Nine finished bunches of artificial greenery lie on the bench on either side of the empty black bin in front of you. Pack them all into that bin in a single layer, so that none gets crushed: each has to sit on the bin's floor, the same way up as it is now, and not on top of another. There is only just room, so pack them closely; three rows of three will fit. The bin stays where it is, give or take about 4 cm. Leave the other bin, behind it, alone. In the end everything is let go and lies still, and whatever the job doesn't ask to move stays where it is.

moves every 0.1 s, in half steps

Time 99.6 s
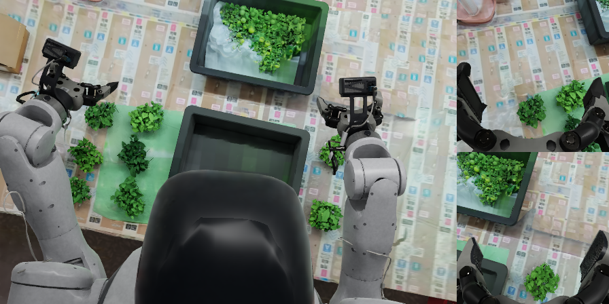C581 R567763327499554584600500501121e569759203 L421765340532560574592501460121e425755225

R497510478494492499463 L513518492492508503460
R496522456490484499463 L524534485485516508460
R499536430479470495475 L536546479474530516470
R498548409469458492493 L539552477466540521490e412474538
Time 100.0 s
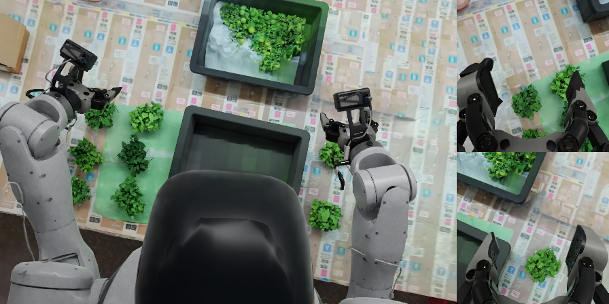C581 R565768316485563576598500519085e574757198 L427772336538572559584500446081e420753228

R502542413468454488500 L537550479467542525500e400464550
R503540421470452484500 L529552476468544531500
R504538427471452480500e613450499 L532548480470544532500
R504538429471452478500e622438506 L532544484472542532500e410428581
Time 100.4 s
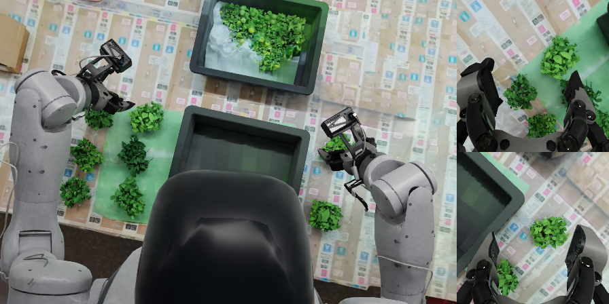C581 R563776300469579553585499552084e590751197 L434781333535589528563500423080e404745241

R508540426470450474500 L527546478475542538500e419416588
R507536430474450473500 L523548477477544541500
R503534433478452473500e578440524 L531552478481544541500
R501534431480452470500e581430529 L534554479483542541500e506440592
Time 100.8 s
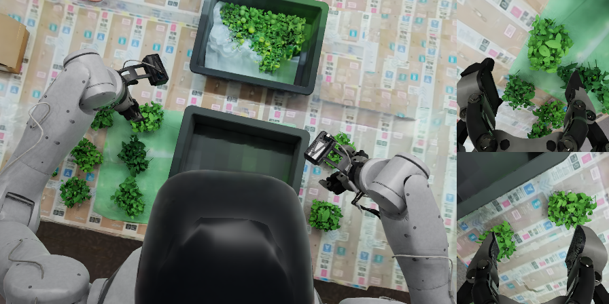C581 R562784285471592526562497579084e606740200 L442791330514599506537500407080e396732257

R504536425481448466500 L528546480488532532500e516456571
R502536423483448466500 L520536487495522523500
R499540417488452467500e544446524 L513520494497510510500
R500542411491452467500 L508506497e496478519
